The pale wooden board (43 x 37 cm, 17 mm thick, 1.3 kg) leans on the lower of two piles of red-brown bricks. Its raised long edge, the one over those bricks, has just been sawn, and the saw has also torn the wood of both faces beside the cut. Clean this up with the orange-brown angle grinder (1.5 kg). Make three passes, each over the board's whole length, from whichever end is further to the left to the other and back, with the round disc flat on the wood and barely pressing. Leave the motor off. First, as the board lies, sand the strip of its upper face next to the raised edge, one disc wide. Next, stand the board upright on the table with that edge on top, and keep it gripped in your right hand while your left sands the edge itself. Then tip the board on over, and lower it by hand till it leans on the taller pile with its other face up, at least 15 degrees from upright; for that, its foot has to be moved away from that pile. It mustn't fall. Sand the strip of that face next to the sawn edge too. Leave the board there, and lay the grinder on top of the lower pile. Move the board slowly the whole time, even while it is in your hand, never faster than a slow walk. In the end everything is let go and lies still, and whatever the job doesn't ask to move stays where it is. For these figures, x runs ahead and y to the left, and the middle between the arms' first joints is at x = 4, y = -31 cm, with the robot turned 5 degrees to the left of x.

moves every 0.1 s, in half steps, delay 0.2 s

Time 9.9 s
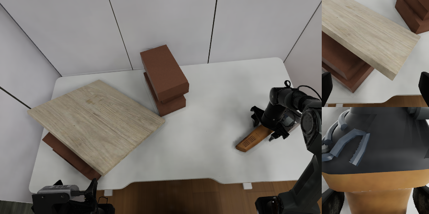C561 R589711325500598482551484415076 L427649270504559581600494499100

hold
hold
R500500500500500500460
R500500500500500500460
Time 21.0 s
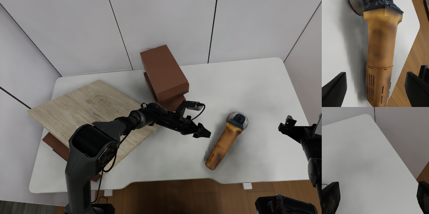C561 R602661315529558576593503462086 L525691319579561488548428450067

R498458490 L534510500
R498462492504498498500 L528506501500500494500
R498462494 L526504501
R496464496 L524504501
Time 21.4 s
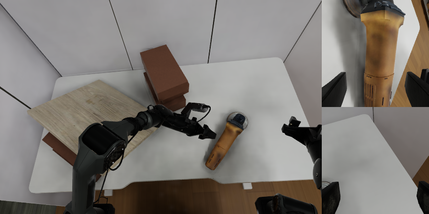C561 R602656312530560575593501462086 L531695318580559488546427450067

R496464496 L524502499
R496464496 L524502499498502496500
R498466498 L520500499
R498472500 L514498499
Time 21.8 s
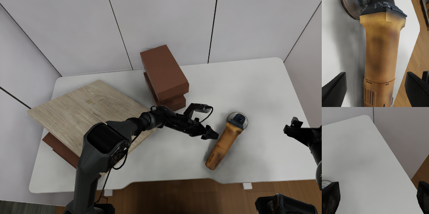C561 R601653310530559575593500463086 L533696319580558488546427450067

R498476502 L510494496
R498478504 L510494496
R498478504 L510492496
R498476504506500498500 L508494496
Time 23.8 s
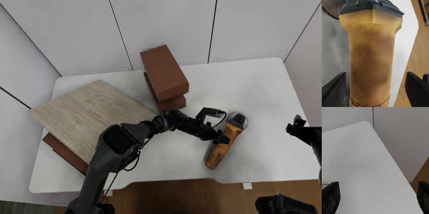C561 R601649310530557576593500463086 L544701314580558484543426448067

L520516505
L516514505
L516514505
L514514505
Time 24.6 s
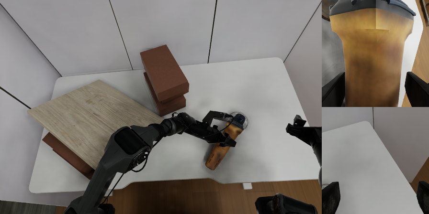C561 R601649310530557576593500463086 L551706313580558484543426448067

L502502508
L502502508
L500502508
L500504506
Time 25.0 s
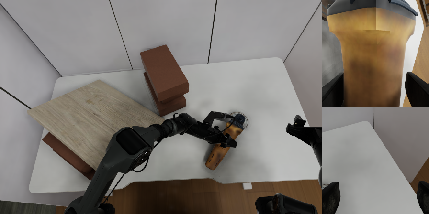C561 R601649310530557576593500463086 L551706313580558484543426449067

L500504504
hold
hold
hold
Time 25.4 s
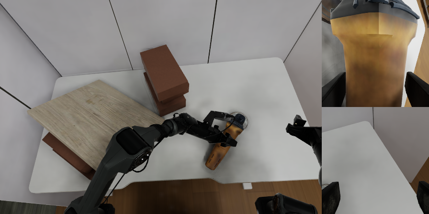C561 R601649310530557576593500463086 L552707314580558485544427448067

L500500500500502500460
L500500500500502500460
L500498500500502500460
L500498500500502500460
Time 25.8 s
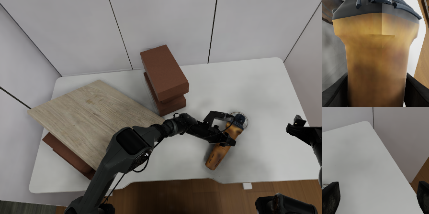C561 R601649310530557576593500463086 L551707314580559486544427448055

L500498500500502500460
L506470500502502494490
L514442503503502488490
L520416503505504484490
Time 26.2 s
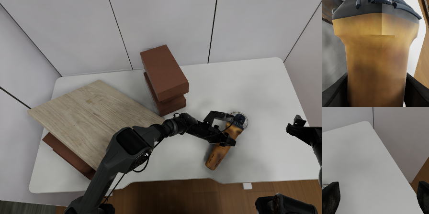C561 R601649310530557576593500463086 L551707314580559485544427448055

L524392503505504478490
L528366503507504472490
L530340501509506468490
L530344501507506468490
L532346503507506468490
L534348506509506468490
L534350508509506468490
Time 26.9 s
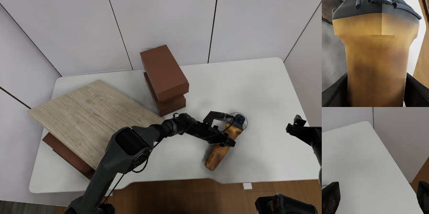C561 R601649310530557576593500463086 L551707313579559485545427448055

L534350508509504468490
L536350508509504468490
L534358510509504470490
L514362499509504472490
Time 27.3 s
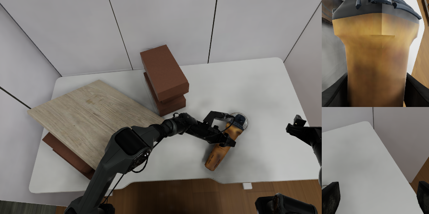C561 R601649310530557576593500463086 L551706313579559484544427448055

L492376490507502476490
L477418483505502484490
L471460483502502494490
L471494487
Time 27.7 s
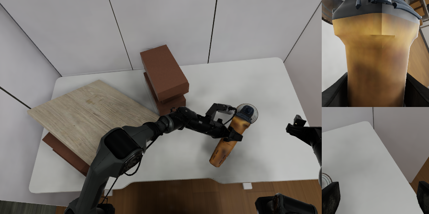C561 R601649310530557576593500463086 L554686313586548484532423445055

L472506489
L476504491
L480494493
L484486495
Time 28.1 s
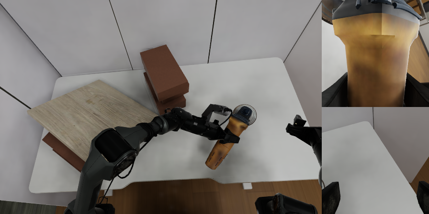C561 R601649310530557576593500463086 L549684310586548483531423444055

L484484495
L488486497
L492492500
L496494502
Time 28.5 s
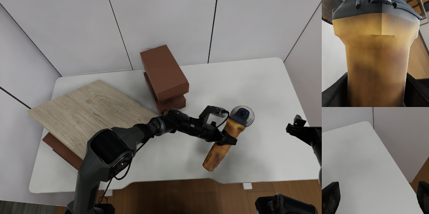C561 R601649310530557576593500463086 L547683308586548483531423444055

L496496502
L496496500
L496496500
L498496500
L498496500
L500498500
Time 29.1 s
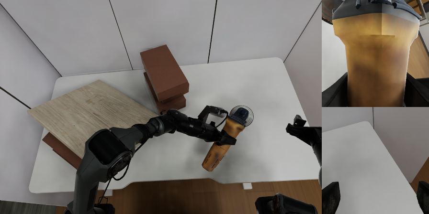C561 R601649310530557576593500463086 L547683308587547484531423444055

hold
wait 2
L477482521502494504490
L456462542504486508490
L435440561507480514490
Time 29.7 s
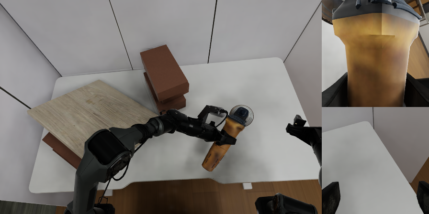C561 R601649310530557576593500463086 L546682308587547484531423444055

L422430582511472517490
L412428590513466517490
L408432592513462519490
L404440592513460519490
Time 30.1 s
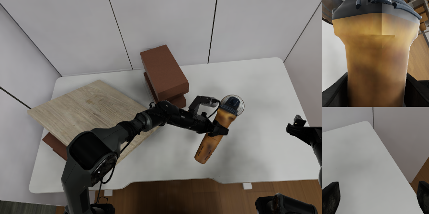C561 R601649310530557576593500463086 L537671316585552493539427444055

L401444596513456519490
L410452590513456515490
L418458586515458513490
L424462583516458511490
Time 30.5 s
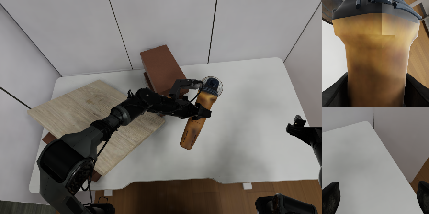C561 R601649310530557576593500463086 L522659327581558508554433449055

L447476570514466509490
L445476572514464507490
L436472579516462507490
L424466587518458507490
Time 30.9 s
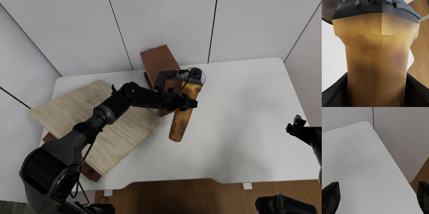C561 R601649310530557576593500463086 L511654332576563519563437455055

L440468581520462505490
L434466587520460505490
L426464591522456505490
L420460594522454505490
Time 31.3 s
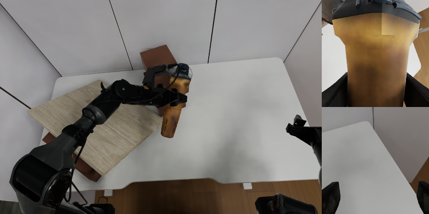C561 R601649310530557576593500463086 L502651336570566526570440462055

L436462585524460503490
L430460589524458503490
L422458592526456505490
L411454596526452505490
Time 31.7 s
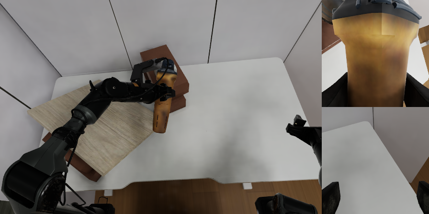C561 R601649310530557576593500463086 L492649340563570534577443472055

L432454589528460503490
L426450593530460503490
L419446596534458504490
L409444598534454504490
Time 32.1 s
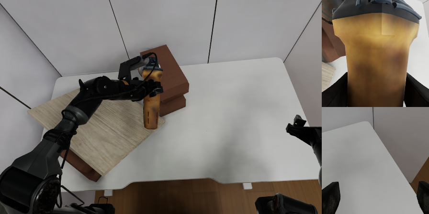C561 R601649310530557576593500463086 L482649343554574541583447485055

L432446591534462502490
L424446593534460504490
L416446592534460506490
L408444592534456506490
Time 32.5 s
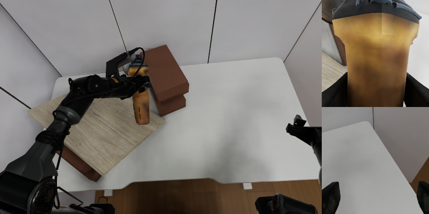C561 R601649310530557576593500463086 L471647347545576547587450498055

L400444591536454506490
L393442595538454508490
L396442593538456508490
L396442591540456510490
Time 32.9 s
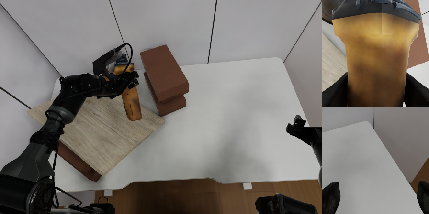C561 R601649310530557576593500463086 L459647350533579552588454514055

L396442589540458510490
L400442587540460510490
L398440585539462512490
L396442585541462512490
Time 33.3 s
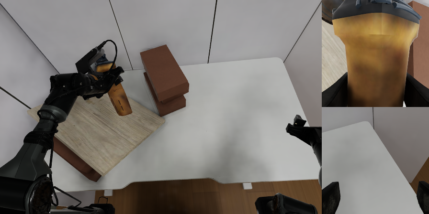C561 R601649310530557576593500463086 L445647353518581556585458533055

L400444585541464514490
L396448583541464514490
L394448583541464514490
L402450584541468514490
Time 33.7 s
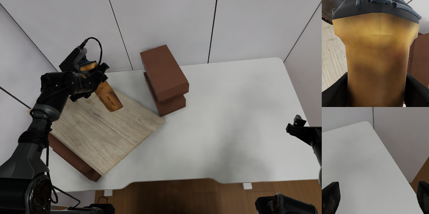C561 R601649310530557576593500463086 L431647355504581558577460550055

L400454581539468516490
L398456577539468516490
L406456576539474516490
L407466564535472514490
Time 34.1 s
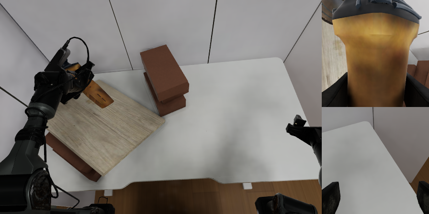C561 R601649310530557576593500463086 L418648356491581558565461565055

L407476556529472513490
L425474557529480513490
L430488545523480513490
L434496537519482513490
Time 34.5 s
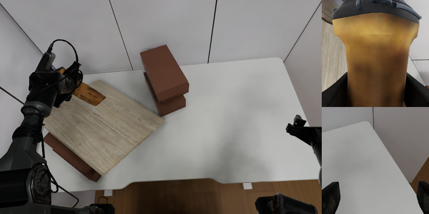C561 R601649310530557576593500463086 L406650355480582554550461578055

L438498535519484513490
L450504536517492515490
L458506538517498517490
L464504542519502519490
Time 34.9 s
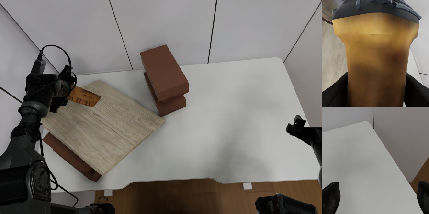C561 R601649310530557576593500463086 L400654351475584547535462586055

L468500545521504519490
L468496549521506519490
L468490553523508519490
L467484557525510521490
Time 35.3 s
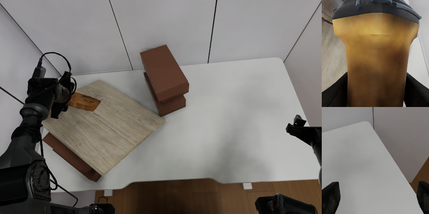C561 R601649310530557576593500463086 L398659347474587542530466589055

L469486557525508519490
L469488555523508519490
L471484557523510519490
L471480559525510521490
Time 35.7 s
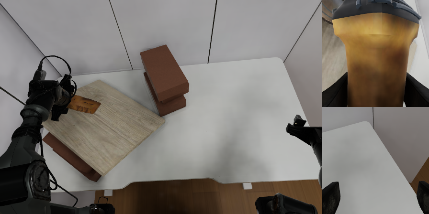C561 R601649310530557576593500463086 L398661346474588540528467590055

L471478561525512521490
L473478561525512521490
L473476563525512521490
L473476563525512521490
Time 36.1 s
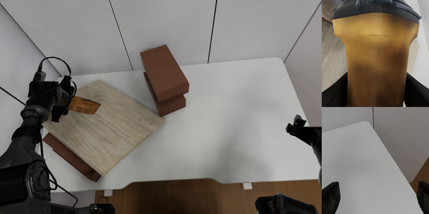C561 R601649310530557576593500463086 L397662345474588539527468591055

L477476559525512519490
L482476553523512517490
L488474545521510513490
L492476536518508509490
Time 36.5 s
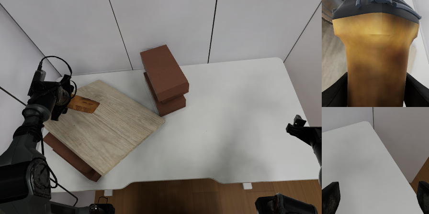C561 R601649310530557576593500463086 L395662348470586542529466590055

L499482526514506505490
L501486520510504502490
L501490512506504502490
L502494508
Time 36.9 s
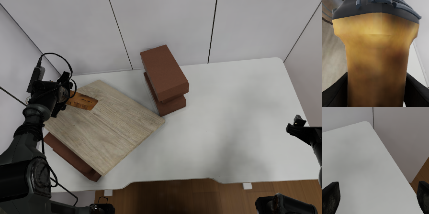C561 R601649310530557576593500463086 L394660352468582548533462586055

L502496504
L502496502
L502496502
L498502500
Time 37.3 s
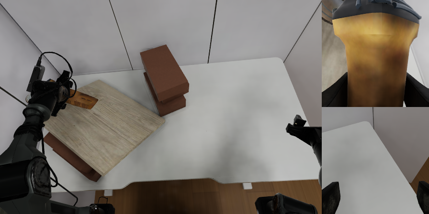C561 R601649310530557576593500463086 L394660353468581549534461586055

L496508496498500500490
L496512494
L494518490496498502490
L493522488494498502490
L493524486494496502490
L495524486494496500490
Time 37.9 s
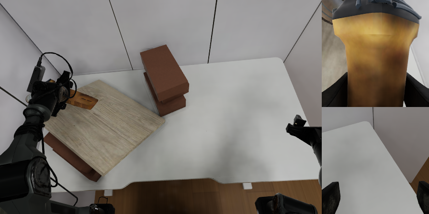C561 R601649310530557576593500463086 L393661353468581549535462585055

L495522486494496500490
L495522486494498500490
L493524486494498500490
L493524486494496500490
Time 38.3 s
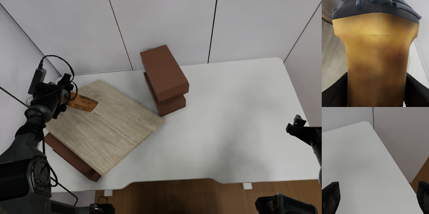C561 R601649310530557576593500463086 L393663351467581547534464587055

L491526484494496500490
L493526484494496500490
L493522486494496500490
L493524486494496500490
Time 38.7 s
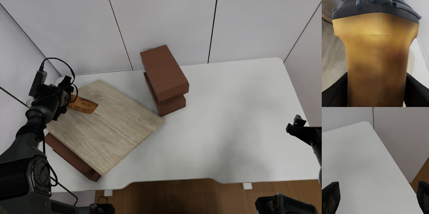C561 R601649310530557576593500463086 L392665350466582546534465587055

L493524486
L493526484
L493528482
L495524484494498500490
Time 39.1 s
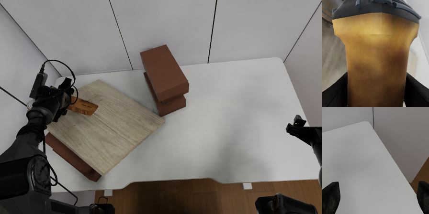C561 R601649310530557576593500463085 L391667349466582546534465588055

L495522482492496498490
L495522480492494498490
L495524478490494498490
L495528476490492496490
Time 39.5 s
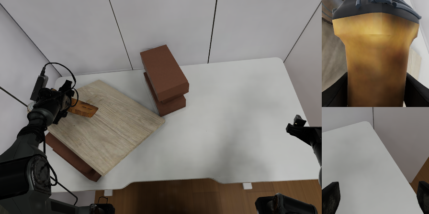C561 R601649310530557576593500463085 L390669348466582545534466588055

L500500500500500500490
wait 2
L498504496
L498504494
L498504494
